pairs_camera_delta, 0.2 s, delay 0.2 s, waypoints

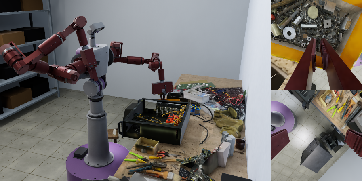R -230 -72 1430, 24 94 24, 35 15 -93, 92. L 216 91 2075, 7 98 19, -94 13 -33, 7. Camera 835, 0 -94 -34

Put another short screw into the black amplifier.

R: position x=+0 y=+0 z=+0 | L: position x=+0 y=+3 z=+1 rotation rx=+0.0 ry=-1.9 rz=-0.7 grip=+1
